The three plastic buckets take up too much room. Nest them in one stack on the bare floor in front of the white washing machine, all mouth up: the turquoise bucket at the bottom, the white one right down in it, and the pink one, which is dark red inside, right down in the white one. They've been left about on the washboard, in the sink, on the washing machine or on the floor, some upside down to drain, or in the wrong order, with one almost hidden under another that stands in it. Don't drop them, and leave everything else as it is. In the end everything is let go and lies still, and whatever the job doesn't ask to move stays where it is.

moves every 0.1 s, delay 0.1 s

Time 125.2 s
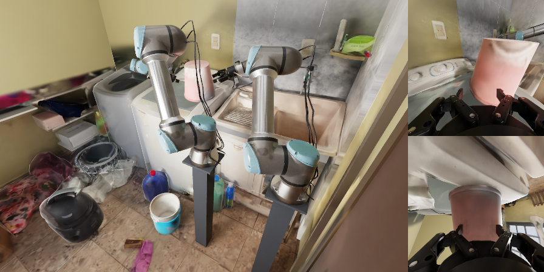C534 R513606587407536502502509400088 L456610597585541532534502406087

R492501501 L505499502
R493501501 L506499502502499500500
R493500500 L506498502
R494500500 L507498503503499500500
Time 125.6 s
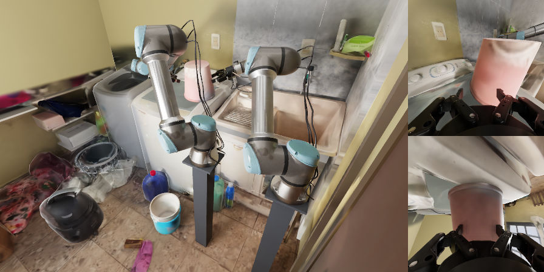C534 R511607588407536502502509400088 L458610598585541533535503406087

R494500500 L506498503
R495500500 L506499503
R495501500 L506499502502499500500
R495501500 L506499502
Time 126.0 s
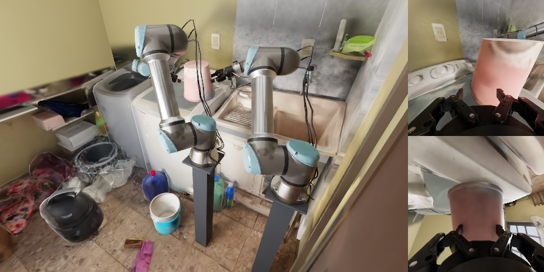C534 R510606588407536502502509400088 L459610598585540534535505407087

R496501500 L505499502502499500500
R496501499 L505499502
R496501499 L505499502
R497501499 L504499502
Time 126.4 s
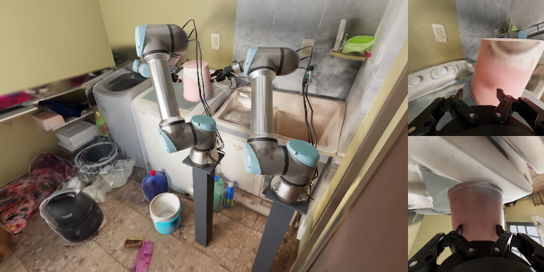C534 R508606588407536502502509400088 L460610599585540535536506407087

R497501499 L504499501
R498501499 L503499501
R498501499 L504499501
R498501499 L504499501
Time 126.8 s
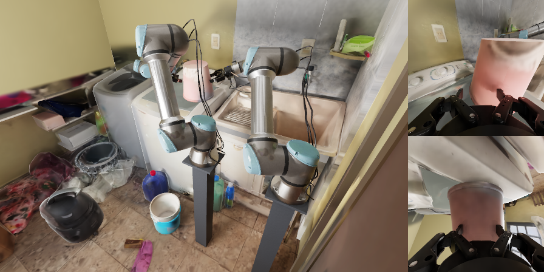C534 R508606588407536502502509400088 L461610599585540536536507407087

R498501499 L504499501
R498501499 L504499500
R498501499 L504499500
R498501499 L505499500
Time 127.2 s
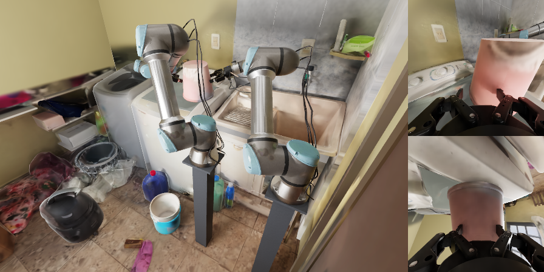C534 R508606588407536502502509400088 L462610599585540536536507407087

R498500499 L505499500
R498500499 L505499500
R498500499 L505499500
R498500499 L504499501
